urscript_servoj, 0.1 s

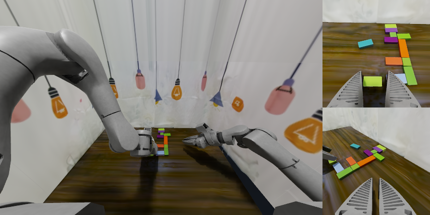R joints -79 -49 3 -128 29 -54 35, 363 -149 69, 51 57 -64, 75 -66 0, 15. L joints -49 13 153 -145 -157 -52 45, 309 95 47, 57 0 -82, 1 -100 0, 66. Base. Camera -122 25 585, 89 0 -45, 0 -100 1
servoj([-1.3704, -0.8567, 0.0535, -2.2382, 0.5137, -0.9457, 0.6152]) # right
rq_move(224) # right
servoj([-0.8603, 0.2280, 2.6780, -2.5293, -2.7426, -0.9086, 0.7767]) # left
rq_move(114) # left
set_base([0.000, 0.000, 0.0000])

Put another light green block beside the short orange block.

rq_move(220) # right
servoj([-0.8646, 0.2360, 2.6645, -2.4940, -2.7562, -0.8646, 0.7702]) # left
rq_move(111) # left
set_base([0.000, 0.000, -0.0001])
